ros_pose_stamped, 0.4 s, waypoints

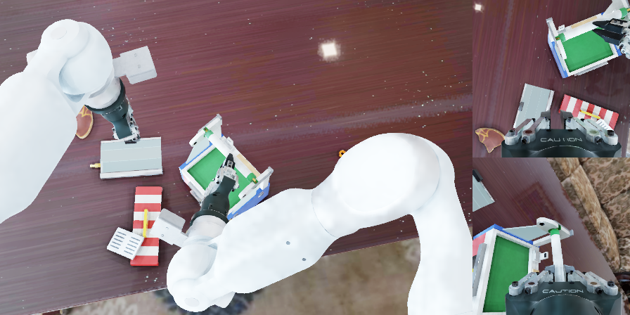R 551 -16 171, 81 -31 -50, 29 -53 80, 15. L 611 149 228, 2 -11 -99, -99 -15 0, 16. Camera 183 38 1148, 35 -7 -93, -19 -98 0
right_pose: {position: {x: 0.5512, y: -0.0161, z: 0.1713}, orientation: {x: 0.797, y: 0.339, z: 0.358, w: 0.349}}
right_gripper: {position: 0.0148}
left_pose: {position: {x: 0.6107, y: 0.1486, z: 0.2284}, orientation: {x: 0.758, y: -0.650, z: 0.042, w: 0.035}}
left_gripper: {position: 0.0163}

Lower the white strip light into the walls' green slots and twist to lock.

right_pose: {position: {x: 0.5514, y: -0.0160, z: 0.1718}, orientation: {x: 0.796, y: 0.339, z: 0.359, w: 0.350}}
right_gripper: {position: 0.0000}
left_pose: {position: {x: 0.6167, y: 0.1471, z: 0.2238}, orientation: {x: 0.762, y: -0.647, z: 0.033, w: 0.027}}
left_gripper: {position: 0.0159}
